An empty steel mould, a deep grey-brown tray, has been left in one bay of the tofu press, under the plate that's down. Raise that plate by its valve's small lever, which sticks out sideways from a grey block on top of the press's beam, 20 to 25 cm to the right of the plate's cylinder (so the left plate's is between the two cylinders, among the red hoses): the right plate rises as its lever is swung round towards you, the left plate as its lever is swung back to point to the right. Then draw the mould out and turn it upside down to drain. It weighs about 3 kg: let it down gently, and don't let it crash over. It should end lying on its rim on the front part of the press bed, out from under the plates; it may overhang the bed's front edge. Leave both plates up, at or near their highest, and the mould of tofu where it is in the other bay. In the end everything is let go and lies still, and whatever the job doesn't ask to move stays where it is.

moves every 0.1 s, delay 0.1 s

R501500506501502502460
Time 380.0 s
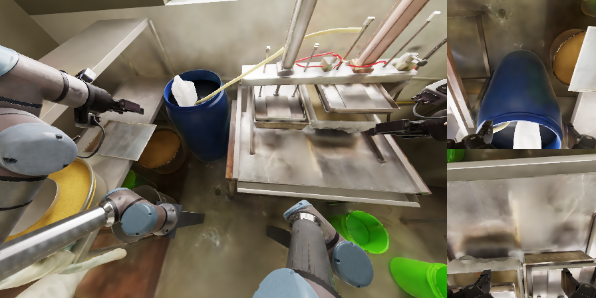C562 R625592311504589545401497514088 L406586344506587549401500512087

R502500512503504503460
R505501529507511507460
R507502544511517511490
R511504566517525517460
R513505583521532522460
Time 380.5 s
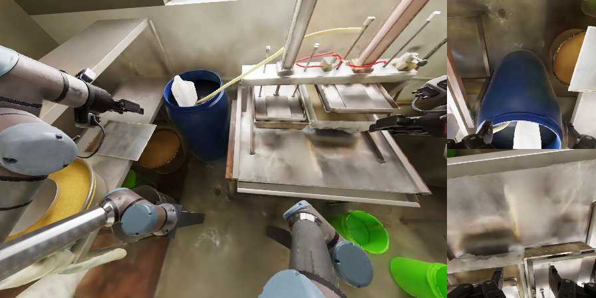C562 R626592319503586551404489524048 L406586344506587549401500512087

R515505597525537526460
R516505605527540528460
R516505609528541529463
R517505611529542530477
R516506611529542530490
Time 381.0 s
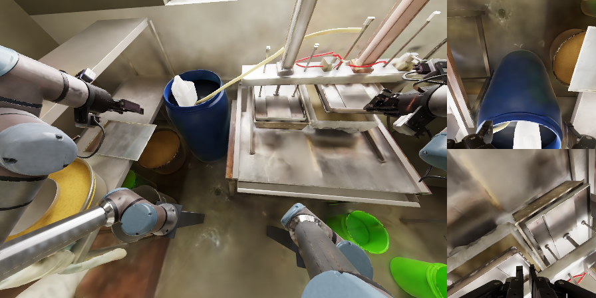C562 R631593345506573568423459550009 L406586344506587549401500512087

R517506611530543530492
R517506612530543530500
R517505612530543530500
R517505611530543530500
R517505610530542530500
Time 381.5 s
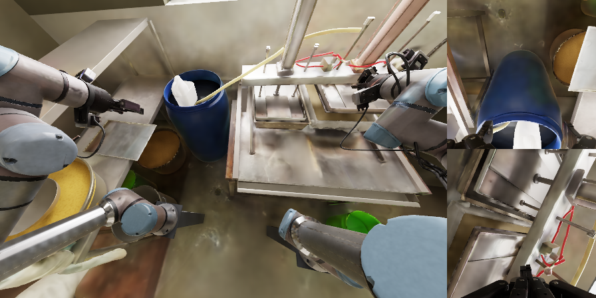C562 R637595379521554581467426558000 L406586344506587549401500512087

R516505601528539527500
R514505591525535524500
R510505571520527519500
R507504554515521514500
R504503534510513509500
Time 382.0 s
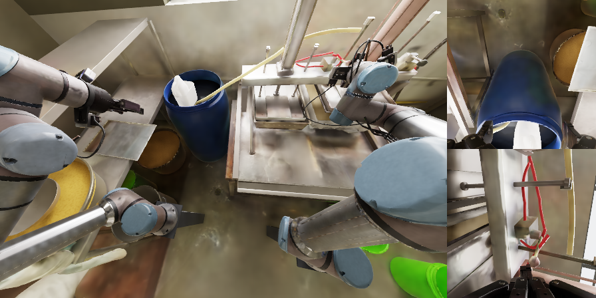C562 R642596408540540582509409540000 L406586344506587549401500512087

R502502521506508506500
R501501511503504503500
R501501506
R500501503
hold
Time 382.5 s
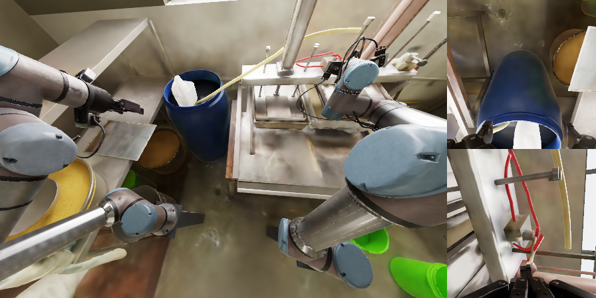C562 R643596414545538581518407533000 L406586344506587549401500512087

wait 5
R501500503
R502501507
R505503518
R508505528
R510507535
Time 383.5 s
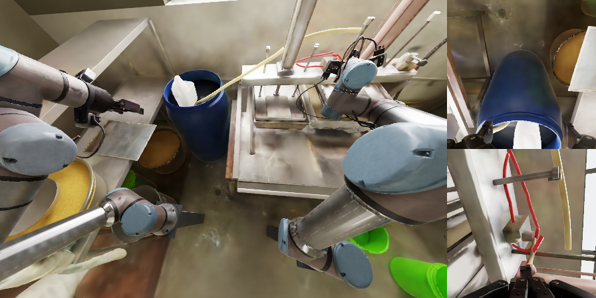C562 R643597417545537581518407533000 L406586344506587549401500512087

R512508538
R515507532
R518507524
R520505516
R523503511
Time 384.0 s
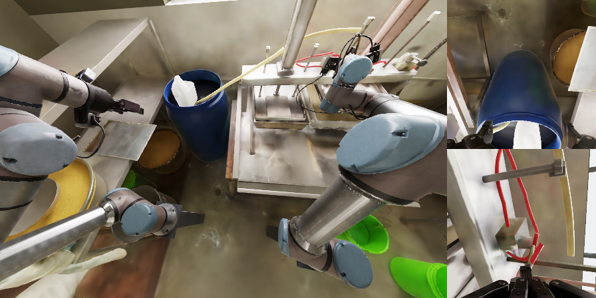C562 R646599426545537581518407533000 L406586344506587549401500512087

R524502509
R524501508
R524501509
R526501509
R525502510
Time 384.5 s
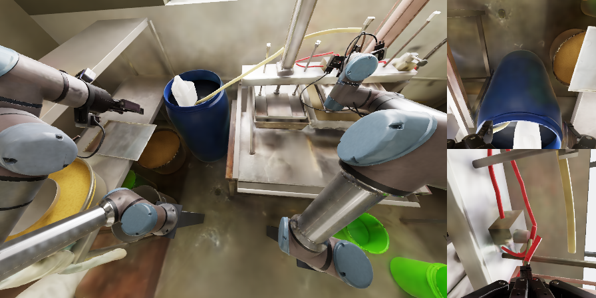C562 R653599429545537581518407533000 L406586344506587549401500512087

R524501511
R523501512
R523501513
R521501513
R520501514
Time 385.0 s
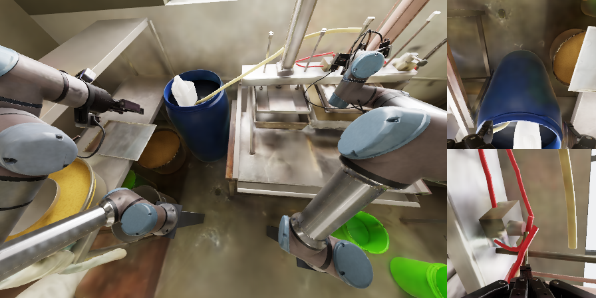C562 R660599433545537581518407533000 L406586344506587549401500512087

R518501513
R516501512
R511502509
R508502505
R505502503
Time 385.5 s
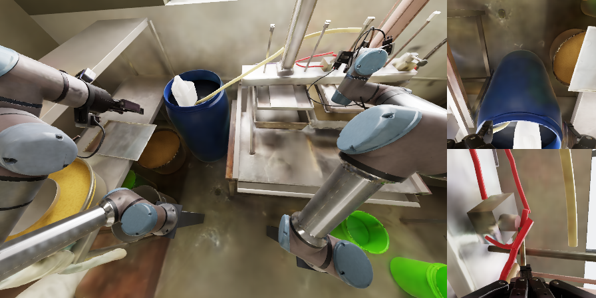C562 R664599437545537581518407533000 L406586344506587549401500512087

R504502501
R503502500
R502502500
R502502500
R502502500
R499500495500500500540
R497498491500500500540
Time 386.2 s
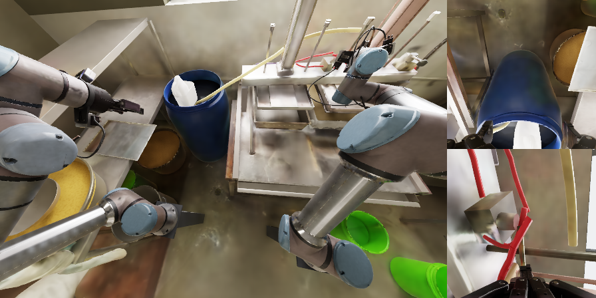C562 R664599437545537581518407533000 L406586344506587549401500512087

R489492478500500500540
R480486466500500500540
R463485452499498500540
R449490441497496501533
R436497433496494502520
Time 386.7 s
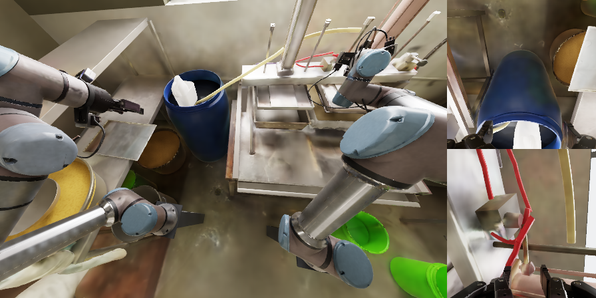C562 R659597429545538581518408534040 L406586344506587549401500512087

R427504429494492502520
R421508427494491502509
R418511426493490502500
R417513426493489502500
R416513425493489502500
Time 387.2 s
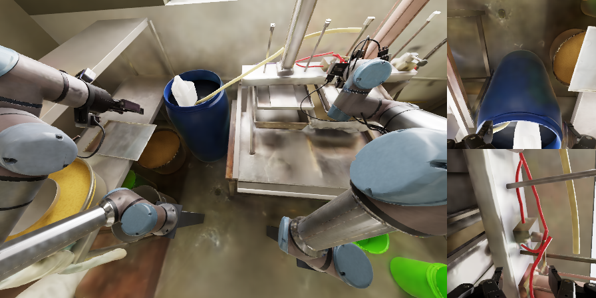C562 R637599407537545582517410541060 L406586344506587549401500512087

R416519426493489502500
R416523428493489503500
R419535433492489503500
R421546439492489503500
R428561450492489503500
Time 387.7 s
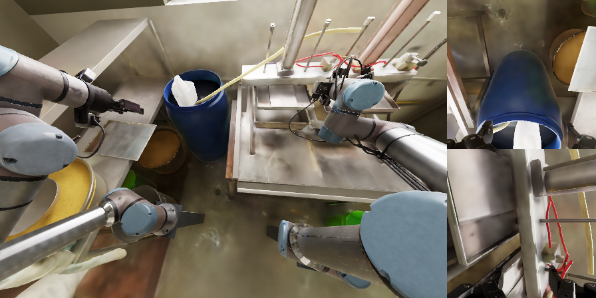C562 R615605388527551581515414549060 L406586344506587549401500512087

R434574459492489502500
R442584471493489502500
R449592480493490502500
R455598487493490502500
R459599491494491502500
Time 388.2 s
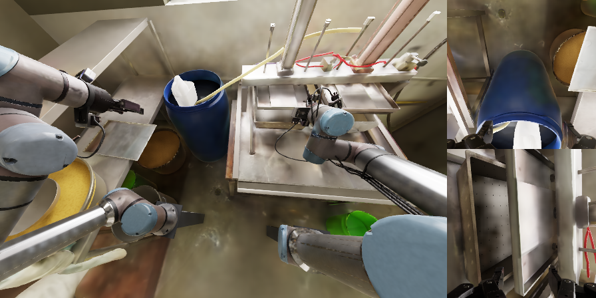C562 R595631376516559579510419558060 L406586344506587549401500512087

R464591494494492502500
R468582495495492502500
R475564496496494502500
R481548497497495501500
R487531498498497501500
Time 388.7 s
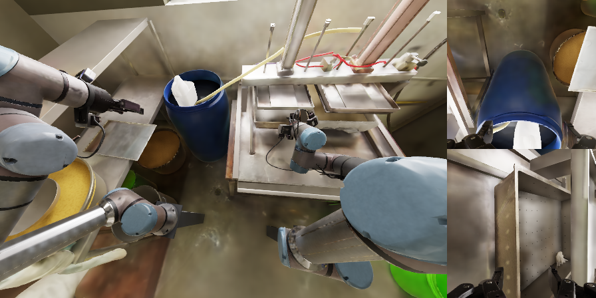C562 R586656375509564577507423563060 L406586344506587549401500512087

R492518498
R495509499
R497504499
R498501499
hold
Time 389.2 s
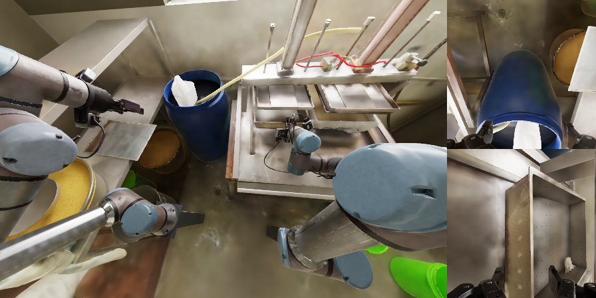C562 R584660375508565576507424564060 L406586344506587549401500512087

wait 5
R501502503
R501504506
R503512515
R504521523
R506531534
R507539542
R507541544
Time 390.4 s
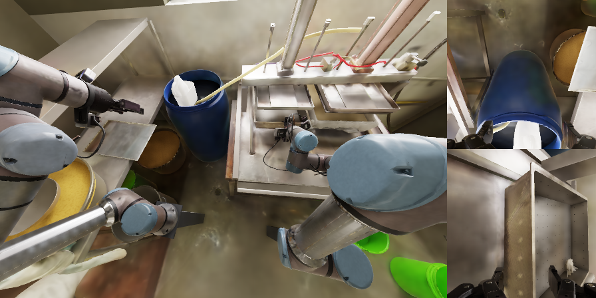C562 R585665381507564576507423564060 L406586344506587549401500512087

R507540543
R505535532
R504529521
R502522506498500500500
R501516494496500500500
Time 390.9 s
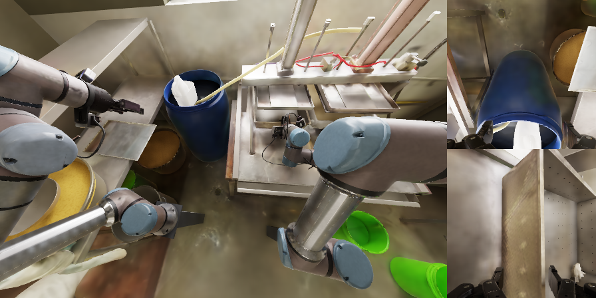C562 R586675390507564576507424564060 L406586344506587549401500512087

R500509481492500501500
R499504470488500501500
R498501462485500501500
R497499457483500501500
R497498454483500502500
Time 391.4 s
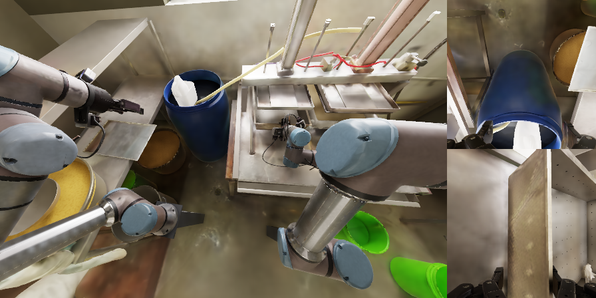C562 R586676384507571570507430571060 L406586344506587549401500512087

R497497453483500502500
R497496452483500502500
R497495453482500502500
R497495462481500502500
R498494471480500502500
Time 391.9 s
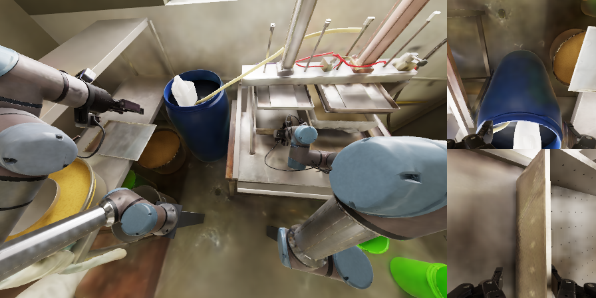C562 R585675370505583556508444582060 L406586344506587549401500512087

R500497486478500502500
R501499498477500502500
R502507506476499502500
R502515511475499502500
R502517512479498502500
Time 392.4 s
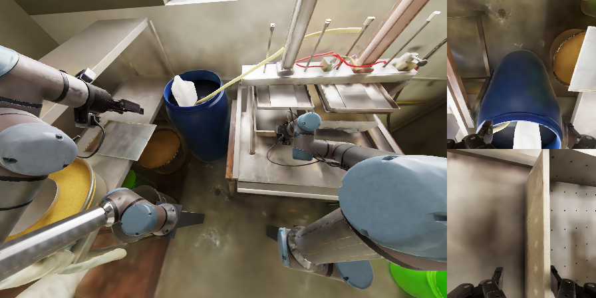C562 R585675368503593538509462592060 L406586344506587549401500512087

R501518510482499502500
R501513506488499501500
R501508504493499500500
R501505502496500500500
R501503501
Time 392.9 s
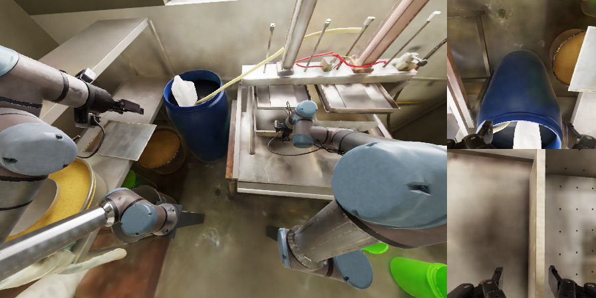C562 R585679370502597522508478597060 L406586344506587549401500512087

R501502500
hold
hold
hold
hold
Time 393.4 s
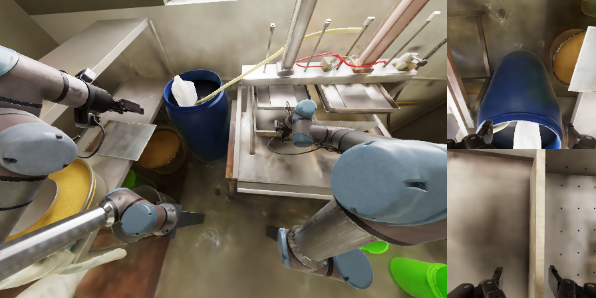C562 R585680370502598521508479597060 L406586344506587549401500512087

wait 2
R500500500500500500460
R500500500500500500460
R500500500500500500460
hold
R500500500500500500460
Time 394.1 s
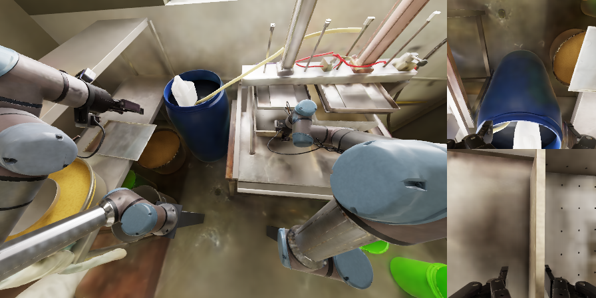C562 R585680370502598521508479597033 L406586344506587549401500512087

R500500500500500500467
R499501499500499500480
R499501499500499500480
R499501499500499500491
R499501499500500500492
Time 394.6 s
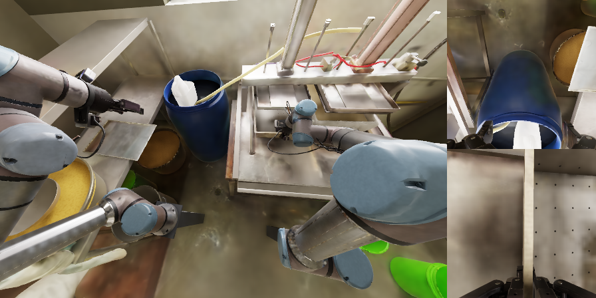C562 R585679371502598521508479597008 L406586344506587549401500512087

R499501499500500500492
R499501499499500500492
hold
hold
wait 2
R499498499
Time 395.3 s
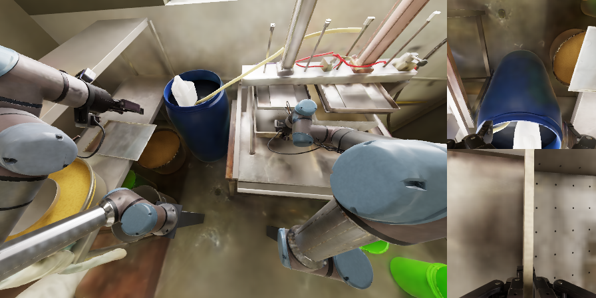C562 R585679371502598521508479597008 L406586344506587549401500512087

R499495500499500500492
R499491495498500501492
R499486491497500501492
R498483482497500501492
R498481475497500500492
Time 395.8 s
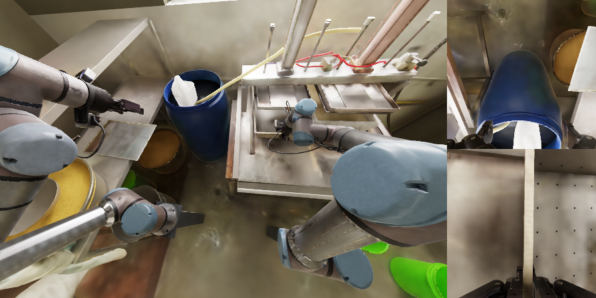C562 R585678369502598518508482598008 L406586344506587549401500512087

R498482467
R497484462497500500492
R497485459
R497486458
R497488457498500500492
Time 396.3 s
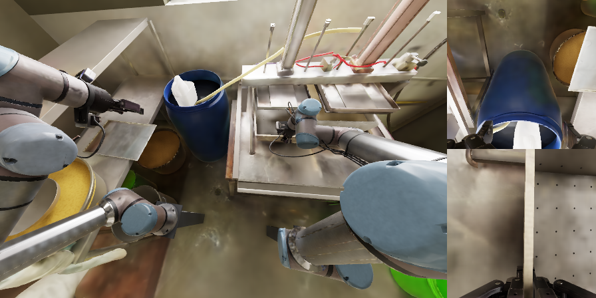C562 R584674360501599515508485599008 L406586344506587549401500512087

R497489457
R497489457498500500492
R497489456
R497488456498500500492
R497487457
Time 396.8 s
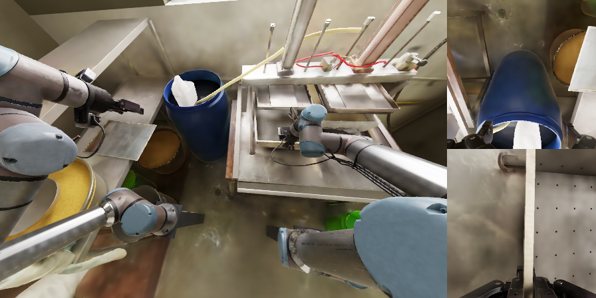C562 R583671345501599512509488599008 L406586344506587549401500512087

R497485457497500500492
R497484458
R497482459497500500492
R497481460496500501492
R497478461496500501492
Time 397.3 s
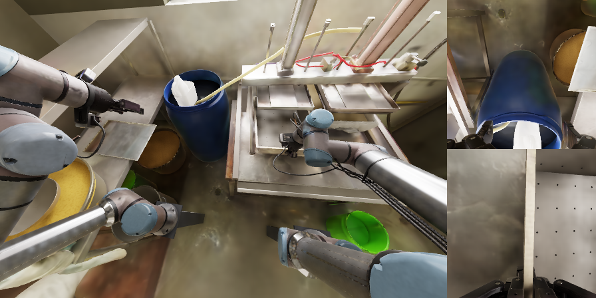C562 R582667333501600509509491599008 L406586344506587549401500512087

R497477461495500501492
R497474462495500501492
R497472462494500500492
R497470462493499500492
R497467462493499500492
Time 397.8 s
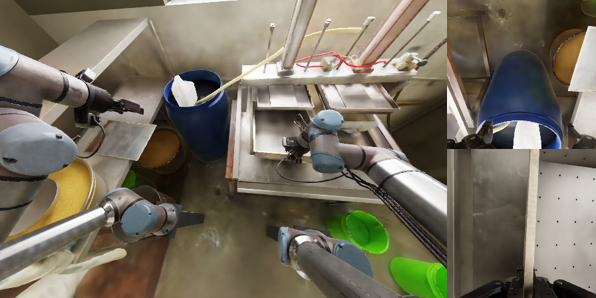C562 R581660320500600502509498600008 L406586344506587549401500512087

R498462466492499500492
R498458468491500501492
R498452472489500501492
R498448475488500501492
R498444478487500501492
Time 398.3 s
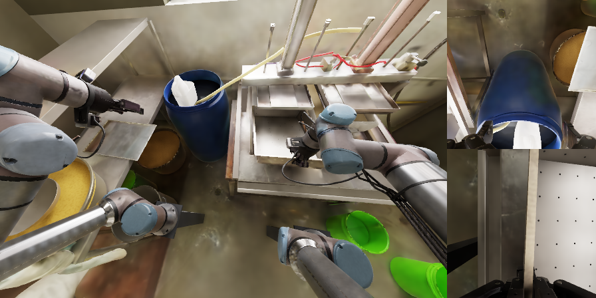C562 R581650311500600493508507599008 L406586344506587549401500512087

R499442480486500501492
R499440481485500501492
R498439481484500501493
R498439481484500501492
R498440480483500501492
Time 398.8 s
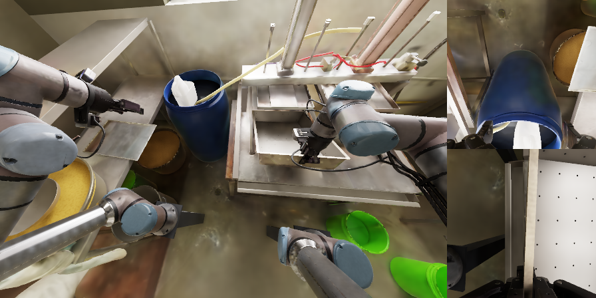C562 R580632304499597476508524597008 L406586344506587549401500512087

R498440480483500501492
R498440479483500501492
R498442476482500501492
R498443472482500501492
R498448467483500501492
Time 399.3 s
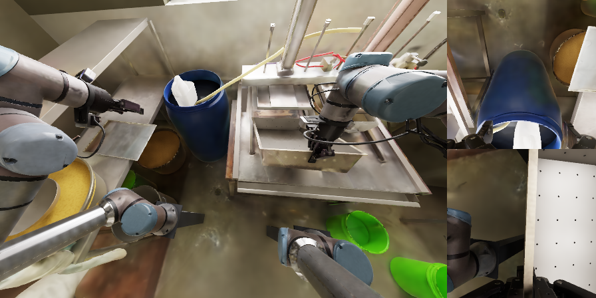C562 R580614298498591458508542591008 L406586344506587549401500512087

R497452463485500501492
R495461463487501501492
R493468465489502501492
R492477473493502501493
R491483480495503501492
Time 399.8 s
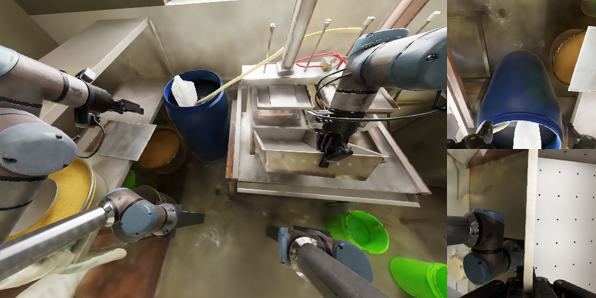C562 R578602287496584445508555583008 L406586344506587549401500512087

R493489487497502501492
R494493492
R496496496
R498497497
R499498498
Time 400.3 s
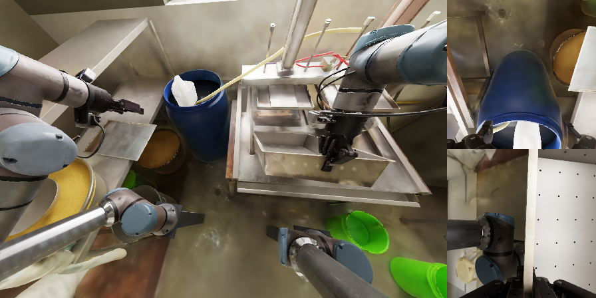C562 R577600284495582443509557581008 L406586344506587549401500512087

R499498499
R499498499
hold
hold
hold
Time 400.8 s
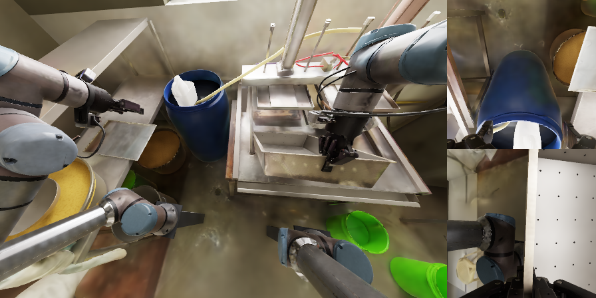C562 R576600284495582443509557581008 L406586344506587549401500512087

hold
hold
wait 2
R498500499500501500492 L500500500500500500460
R496499498500502500492 L500500500500500500460
R487497495499505500493 L500500500500500500460
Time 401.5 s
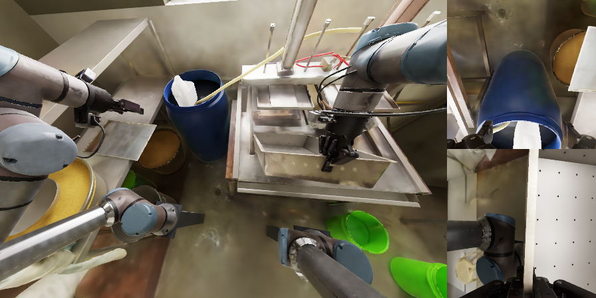C562 R576599284495582443509557582008 L406586344506587549401500512087

R480495493498508500492
R467493491497513500492 L500500500500500500460
R457491491496517501492 L500500500500500500460
R446491495496522501492 L500500500500500500460
R437490498495526501492 L500500500500500500460
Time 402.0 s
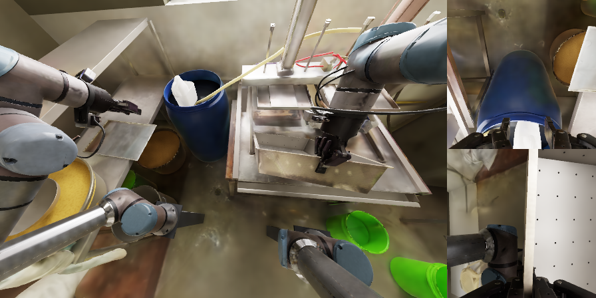C562 R569598282489581443517558579008 L406586344506587549401500512044

R432491504496529501492 L500500500500500500460
R429491510496531502492 L500500500500500500473
R429492517496532502492 L500500500500500500486
R430492523496532502492 L500500500500500500492
R431493529496533502492
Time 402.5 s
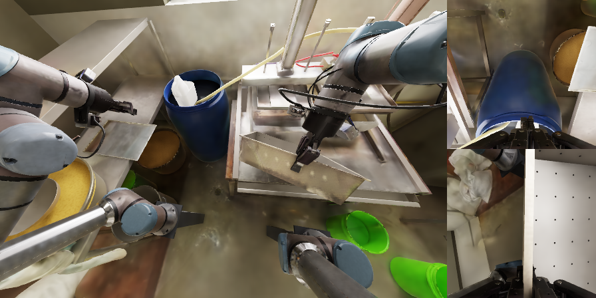C562 R547595284469579447541561568008 L406586344506587549401500512000

R433493534496533502492
R436493539497534503492
R438493543497534503492
R442492548497535503492
R445493551497535504492
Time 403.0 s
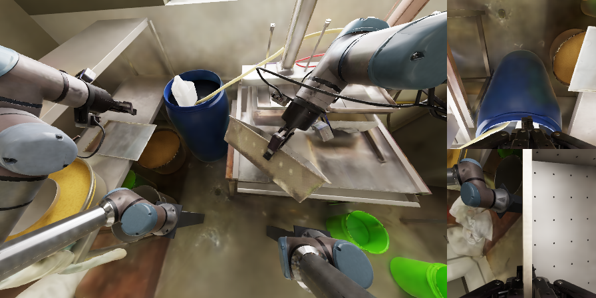C562 R528593295451577459560564548008 L406586344506587549401500512000

R450493556497535504492
R453492559497536505492
R458491562498536505492
R462490564498537506492
R468488563498535507492 L506501499502503499500
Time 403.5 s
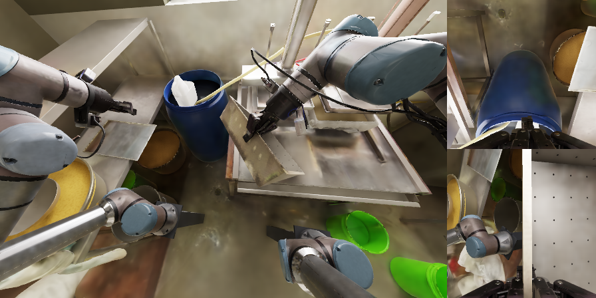C562 R514590312436574479571567522008 L406586344506587549401500512000

R473487561498534508492 L513502499503505498500
R481485552498529510492 L532505496508513494500
R489483543498524511492 L548508494512520491500
R501481530499518513492 L572511491517530487500
R512479520499512514492 L590513489522537483500
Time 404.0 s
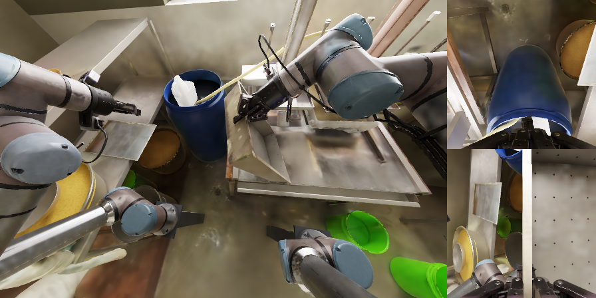C562 R507586328427568499568573499008 L414588343517582554403504524000

R525479511500507514492 L604515487525543481500
R534479505501504515492 L612516484528547479500
R540481501501502514492 L615516482529548479500
R544483499501501514492 L616516480530549478500
R543485498501501513492 L606516481527545480500
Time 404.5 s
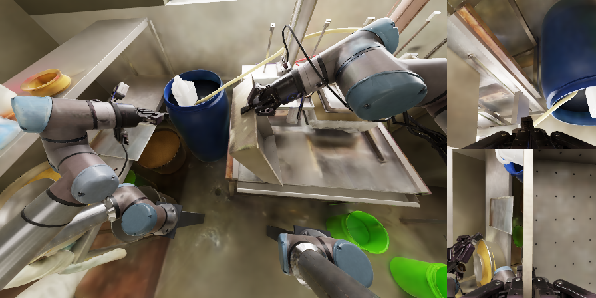C562 R516581331418557503557582496008 L446592340558559556426509566000

R540487498501501512492 L596515481525541482500
R532490498501501510492 L574512484520532486500
R525493499500501507492 L556510487515525489500
R516495499500500505492 L536507491510516493500
R510497500500500503492 L521504494506510496500
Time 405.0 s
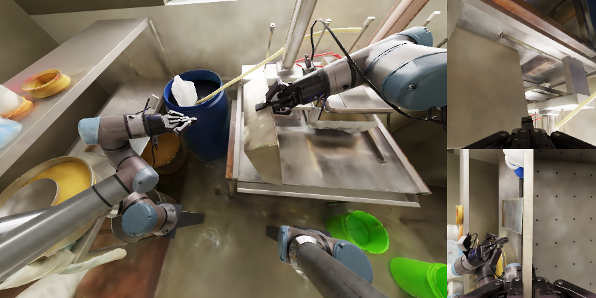C562 R527578330413549504549587496008 L471596336583537541455502589000

R505498500 L511503497503505498500
R502499501 L505502498
R501499502 L502501499
R500499502
R500499502
